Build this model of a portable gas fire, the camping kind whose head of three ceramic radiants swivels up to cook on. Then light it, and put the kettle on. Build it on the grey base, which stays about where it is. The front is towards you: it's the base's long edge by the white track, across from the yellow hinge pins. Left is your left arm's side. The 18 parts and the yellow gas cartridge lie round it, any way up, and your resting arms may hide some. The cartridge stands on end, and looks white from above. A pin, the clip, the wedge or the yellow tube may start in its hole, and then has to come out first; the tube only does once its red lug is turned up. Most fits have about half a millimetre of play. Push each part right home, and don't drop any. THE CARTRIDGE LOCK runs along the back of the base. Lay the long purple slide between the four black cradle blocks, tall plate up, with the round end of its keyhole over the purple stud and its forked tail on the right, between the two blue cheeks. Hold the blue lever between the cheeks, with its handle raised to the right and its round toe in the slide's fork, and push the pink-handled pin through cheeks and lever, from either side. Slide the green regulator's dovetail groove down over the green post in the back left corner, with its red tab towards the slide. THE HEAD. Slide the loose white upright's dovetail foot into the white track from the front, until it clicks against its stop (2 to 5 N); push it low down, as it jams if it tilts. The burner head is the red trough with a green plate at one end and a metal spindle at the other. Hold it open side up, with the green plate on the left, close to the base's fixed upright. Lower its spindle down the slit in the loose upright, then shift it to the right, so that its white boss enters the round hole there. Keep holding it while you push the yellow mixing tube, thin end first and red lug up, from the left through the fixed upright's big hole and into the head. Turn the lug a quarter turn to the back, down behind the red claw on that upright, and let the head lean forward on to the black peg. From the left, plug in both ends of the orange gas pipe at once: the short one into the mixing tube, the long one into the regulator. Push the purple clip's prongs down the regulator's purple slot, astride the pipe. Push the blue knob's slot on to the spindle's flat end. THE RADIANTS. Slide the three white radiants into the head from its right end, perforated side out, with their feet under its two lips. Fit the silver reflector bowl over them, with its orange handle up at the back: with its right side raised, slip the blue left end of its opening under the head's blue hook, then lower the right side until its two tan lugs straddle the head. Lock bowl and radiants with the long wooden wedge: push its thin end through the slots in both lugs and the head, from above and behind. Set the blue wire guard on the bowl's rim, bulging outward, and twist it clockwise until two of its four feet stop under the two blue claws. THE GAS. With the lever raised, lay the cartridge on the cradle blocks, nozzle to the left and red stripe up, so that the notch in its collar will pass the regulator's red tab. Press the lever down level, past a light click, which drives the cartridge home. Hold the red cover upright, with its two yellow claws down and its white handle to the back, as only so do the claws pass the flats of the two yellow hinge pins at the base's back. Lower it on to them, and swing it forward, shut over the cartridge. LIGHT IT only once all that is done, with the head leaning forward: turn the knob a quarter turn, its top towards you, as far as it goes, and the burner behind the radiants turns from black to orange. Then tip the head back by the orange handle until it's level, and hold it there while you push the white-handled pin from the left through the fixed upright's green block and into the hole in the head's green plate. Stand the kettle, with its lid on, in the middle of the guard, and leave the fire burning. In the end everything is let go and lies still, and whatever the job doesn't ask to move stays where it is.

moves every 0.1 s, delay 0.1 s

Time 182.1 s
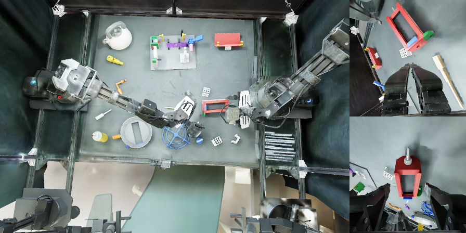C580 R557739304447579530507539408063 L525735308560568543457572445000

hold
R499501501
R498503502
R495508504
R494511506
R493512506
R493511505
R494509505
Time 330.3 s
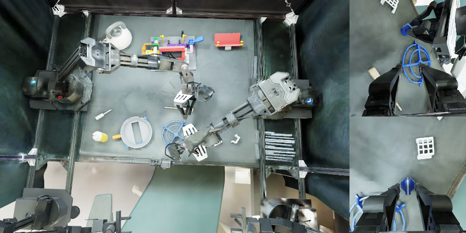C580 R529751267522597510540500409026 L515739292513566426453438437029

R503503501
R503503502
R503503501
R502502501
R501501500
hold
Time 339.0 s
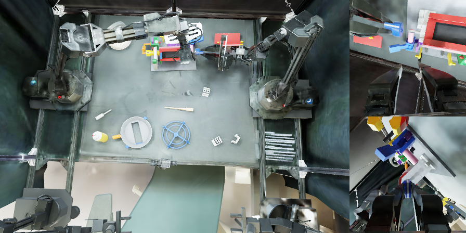C580 R529735367403518515502571430009 L516722378524592531405529488029

R501502497
R501502497
R500501497
R501501498
R501501498
R501501499
R501501499
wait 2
R500500499499500500492 L500500500499499499500
R499500499498499500492 L500500500498498500500
R497499500 L499501500494494500500
R496499501499498500492 L499500500492491500500
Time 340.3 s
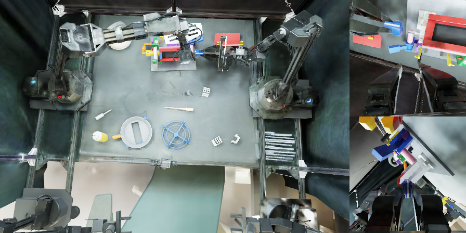C580 R529736366403519514503570429009 L516722377524592530405529486029

R496499502 L499503502489488500500
R496498503 L497507504487486501500
R496498504 L496507505486485501500
R497498504 L496507504486485501500
R497498503 L495507504486485500500
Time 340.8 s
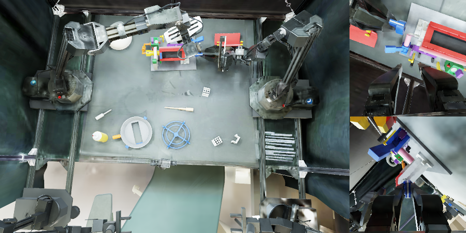C580 R529736366403520513504569427009 L514720376520596519409525467029

R497498504 L495507503486485500500
R497497503 L494508503486485501500
R498498503 L493508503486485501500
R498499501 L493507503486485500500
L493507502486485500500
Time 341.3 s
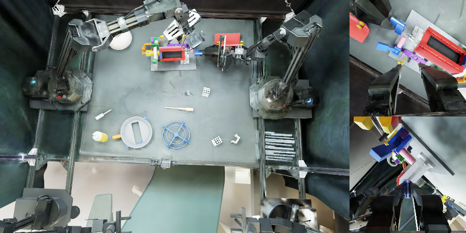C580 R528736367403519513504569428009 L511721376516599502421514440029

L493507503485486500500
L493507503485486501500
L493507503485486501500
L493507503486485500500
L493507502486486500500
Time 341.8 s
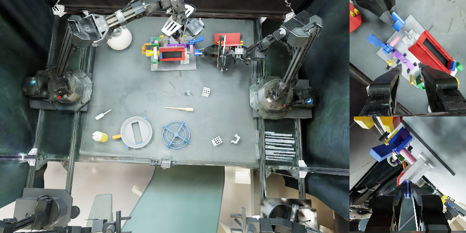C580 R528736367403519513504569428009 L507722377517597485436499423029

L492508501485486500500
L492505501485485500500
L492503502485485500500
L493501502486485500500
L494500501486486499500
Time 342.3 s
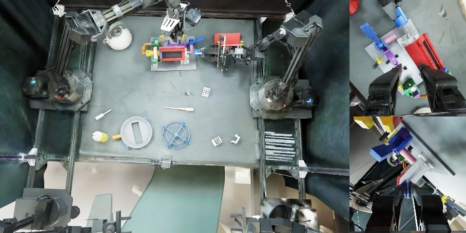C580 R528736367403519513504569428009 L504724377521593470456481412029

L495499501486486499500
L496498501486486499500
L497498501487487499500
L498498500488488499500
L499497501491491499500
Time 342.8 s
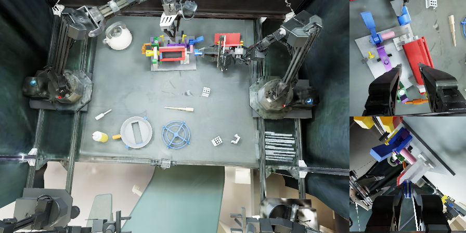C580 R528736367403519513504569428009 L502725377527587458473465410029

L500498500494494499500
L500497500497497498500
L500498501498498498500
L500497501
L500498502
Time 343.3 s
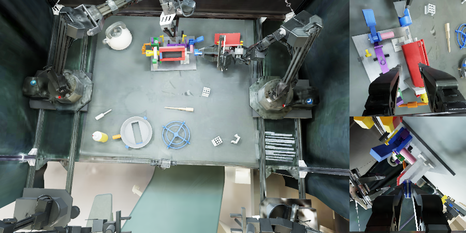C580 R528736367403519513504569428009 L502724376531583454481458411029

L499498502
L499498502
L500498501
L500500500
hold
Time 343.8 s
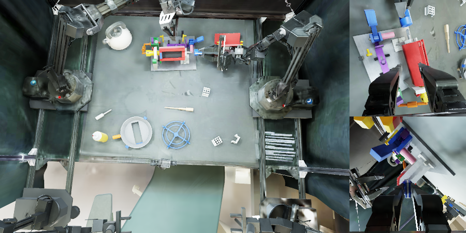C580 R528736367403519513504569428009 L502724377532582454482457411029

hold
R499499501
hold
R497500501500499500492
R496501502
R496501501
R497502499
R497501498
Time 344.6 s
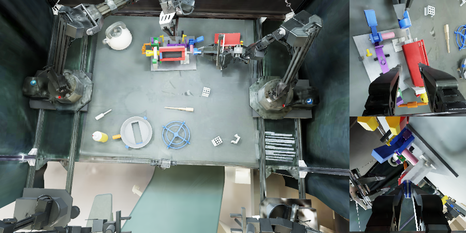C580 R527735368403519513504570428009 L502724377532582454482457411029

R498501499
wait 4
R500500498
R499501498
R500501498500499499492
hold
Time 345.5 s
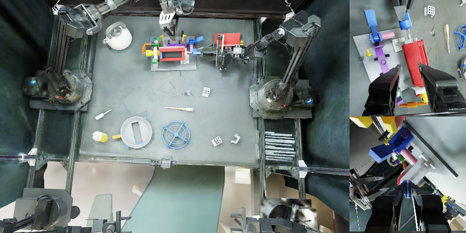C580 R526736367403519512505569428009 L502724377532582454482457411029

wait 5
R500498501
hold
hold
R500498501
hold
hold
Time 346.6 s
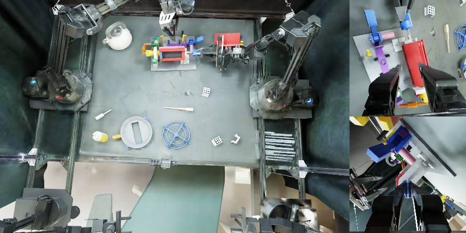C580 R526736367403520511506569428009 L502724377532582454482457411029

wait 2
R499500501
hold
R497499501
R496499500
R494499499
R493499498
R492499498
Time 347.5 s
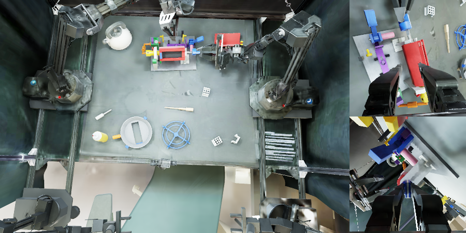C580 R525736368403520512505569428009 L502724377532582454482457411029

R491499498
R500500500500500500492
R500500500
hold
hold
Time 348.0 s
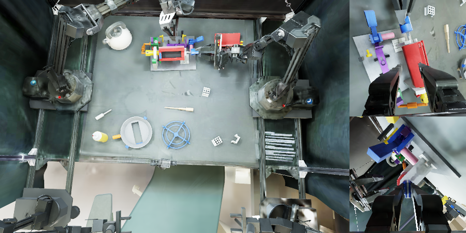C580 R524736368403520512505569428009 L502724377532582454482457411029

R502500500
R503500500
R506500500
R508501500
R507500500
R508501499
R509501498
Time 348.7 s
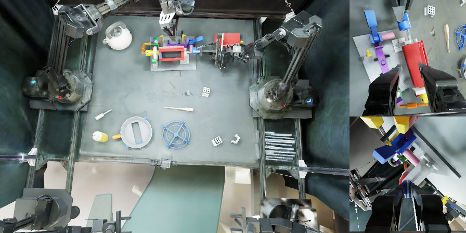C580 R526735369403519512505570428009 L502724377532582454482457411029

R508502497
R506502498
R505502497
R504502497
R503502497
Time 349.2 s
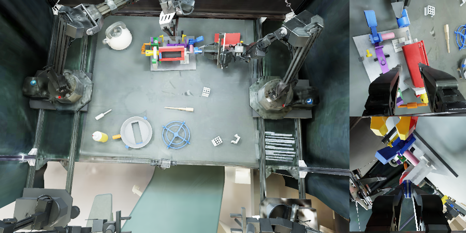C580 R528735369403519512505569428009 L502724377532582454482457411029

R502502497
R502502497
R501501497
R501501498
hold
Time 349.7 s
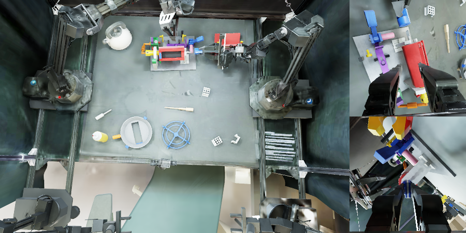C580 R528735368403519512505569428009 L502724377532582454482457411029

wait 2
R499501499 L500499500502501501500
R499501499 L500497500504502502500
R498502498 L501494500509504503500
R497503497500501499492 L503491499512506503500
R496503496 L505490496516507504500
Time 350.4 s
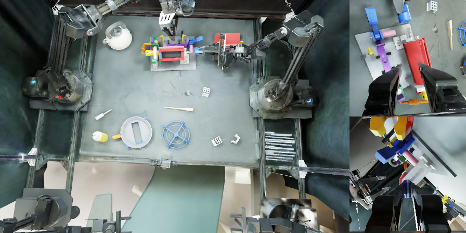C580 R528735368403519513504570428009 L501724377528586458480462410029

R496504495 L506488496519508504500
R497503497 L509488493520509505500
R498503497 L510489493520509505500
R498503497 L512492490520508505500
R499503498 L512495490520507505500
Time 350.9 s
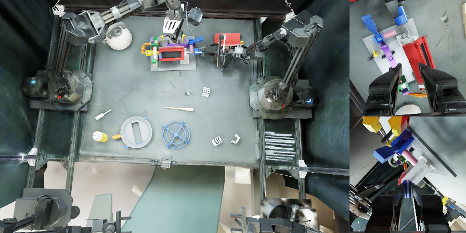C580 R528735368403519514504570428009 L503721374518595476470482406029

R499503498 L513497489520508505500
R499502499 L515498487520508505500
R499502499 L516502487520508505500
L516506486520507506500
L516508487520507506500
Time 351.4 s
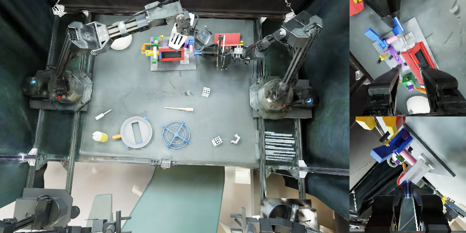C580 R527736367403520513505570428009 L509720367510599506457509410029

L515508487520507506500
L515507488520507506500
L514507490519507506500
L510506494514505504500
L509506496513504504500
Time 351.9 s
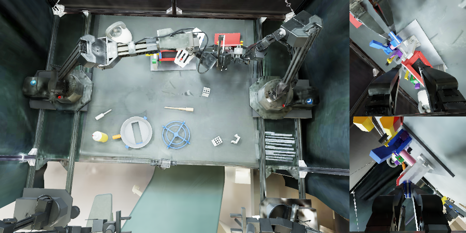C580 R527736367403520513505569428009 L514722360504595531444528422029

L508504499514504503500
L508505498514504503500
L506503498509503502500
L506505497510503503500
L506504499513504504500
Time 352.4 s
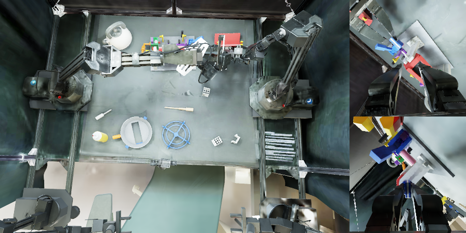C580 R527736367403520513505569428009 L517722357503589545438537431029

L506503499514505504500
L506502497514506504500
L506503497515506504500
L504505501513504504500
L502506502511503504500
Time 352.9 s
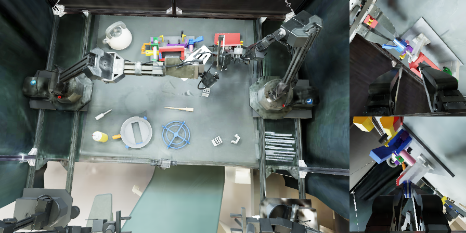C580 R527736367403520513505569428009 L519722356504580560431546443029

L500506502507502502500
L500505504504501502500
L500503503
L500501503
L500501504
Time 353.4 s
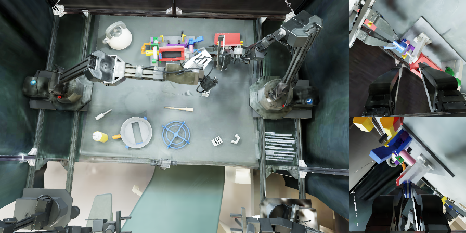C580 R527736367403520513505569428009 L519723356504577564429547448029

L500501502
L500502501
L500502501
hold
hold
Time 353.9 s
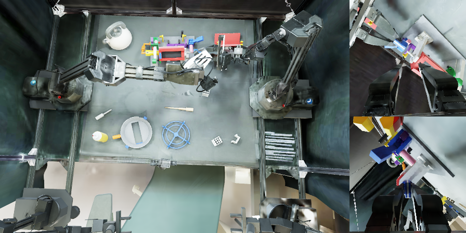C580 R527736367403520513505569428009 L519723356503575565428547449029

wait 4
R499499499
hold
R497499500
R495498499499500501492
R495498499
R495498500
R496498501
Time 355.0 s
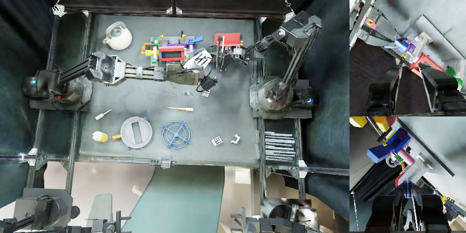C580 R527736367403521513505569428009 L519723356503575566428547449029

R497498502
R498498502
R498498502
R498498502
hold
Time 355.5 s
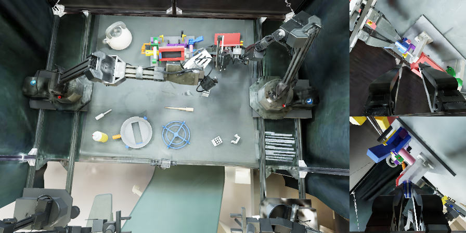C580 R526736367403520513505569427009 L519723356503575566428547449029

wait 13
R498500500
R497499500
R496500500
R496500500
R495500500
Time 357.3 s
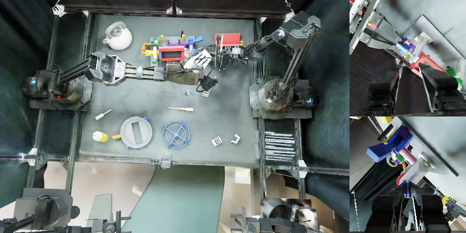C580 R525736367403520513504569427009 L519723356503575566428547449029

R494500500
R493500500
R492500500
R494500500
R495500500
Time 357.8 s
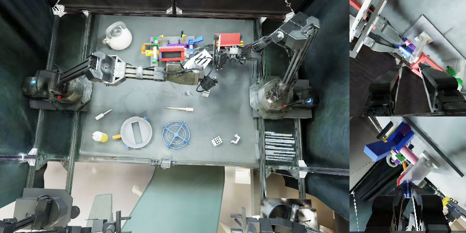C580 R522735367403520513504569427009 L519723356503575566428547449029

R495500501
R496500501
R498500500
R500500500
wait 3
R500500500500500500516
R500500500500500500516
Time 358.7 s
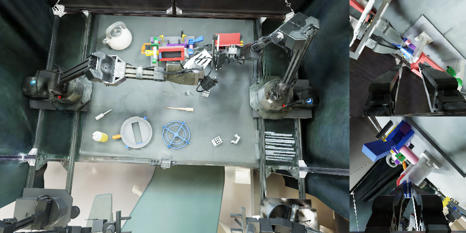C580 R521735367403520513504569427010 L519723356503575566428547449029

R500500500500500500512
hold
hold
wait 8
R504499500 L499498500501501500500
R507498499 L497497499502503501500
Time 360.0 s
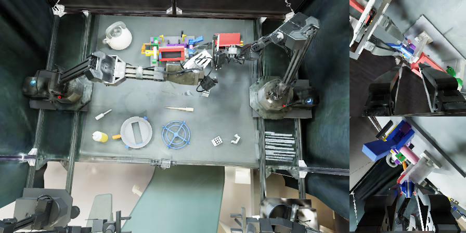C580 R521735367403520513505569427023 L519723356503575566428548449029

R518497498499501499500 L492493496503507504500
R527495498499503499500 L487487493504511506500
R534495496498506496500 L484482490505515508500
R535496494498508494500 L483482488506517509500
R532500490497510489500 L481483488507517509500
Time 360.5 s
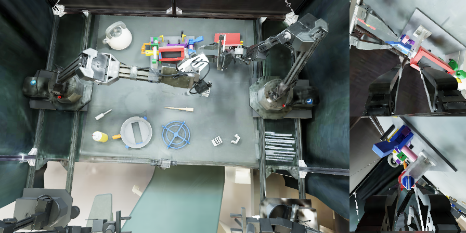C580 R529733366404522516504568427023 L515721355506572569419544462029

R528502488495512486500 L481485489507517509500
R525505486494512484531 L481487489507518510500
R521507483493512484531 L481488488507518510500
R520509482492512485518 L482490488507517510500
R519509480490511485500 L482491488507517510500
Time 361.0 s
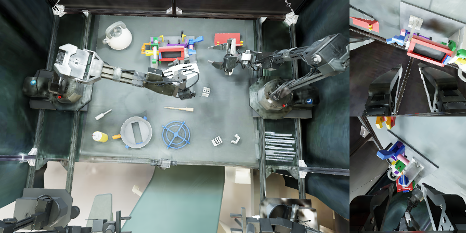C580 R539733362414541529503562422052 L508716350515566574407534489029

R518510480489511486500 L482494488507517510500
R517511480488511486500 L482495489507518510500
R515512478486510486500 L483496488507518511500
R513512477485510486500 L483497488507517511500
R509510480486510486500 L484499487507517511500
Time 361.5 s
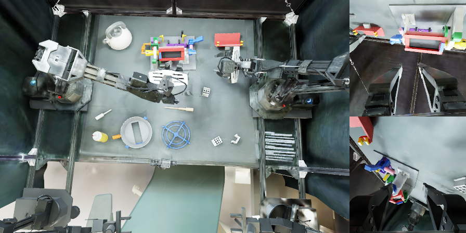C580 R545737352429563532500546411053 L502713345526561575404521517029

R506507481487510486500 L484500487507517511500
R504507482486509486500 L485502487507518511500
R503506482486510486500 L485503488507517511500
R501506483486511485500 L486504488507517511500
R500507482486510484500 L486506488508517511500
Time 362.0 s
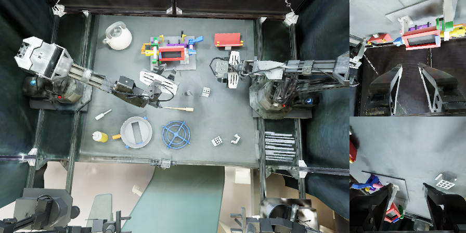C580 R548740344448581527493527404053 L497711340537558572410505542029

R499506484487509484500 L487507488508518511500
R499505485488510484500 L488507487508518512500
R498505485488510483500 L489509488508517512500
R497505485489510483500 L490510488508517512500
R497504486489510483500 L491511488508517512500
